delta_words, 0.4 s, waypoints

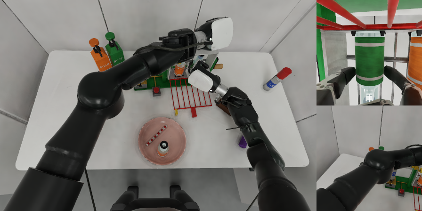R 192 603 467, 9 10 99, -100 -1 9, 41, tips 4 117 185, 6 181 179, 0 118 110, -25 125 117, -49 124 113. L 189 464 467, -9 70 70, 99 0 13, 21, tips 3 131 187, 4 169 184, 10 119 114, 34 124 118, 58 125 113. Camera 717, 3 92 40, 100 -3 0

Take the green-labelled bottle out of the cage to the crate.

R up 10 near 6 tipaway 0 close 41t500499500i500501500 L left 1 up 2 tipaway 0 close 12t500499500m500500500
